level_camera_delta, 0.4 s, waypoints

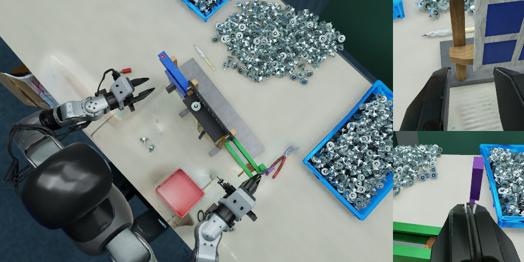R 143 767 11, 68 22 70, 71 1 -70, 0. L -138 886 279, 82 30 48, 49 6 -87, 27. Camera 1013, 0 99 16, 100 0 0

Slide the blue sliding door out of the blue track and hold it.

R503496497501501500500 L537457456515487468501
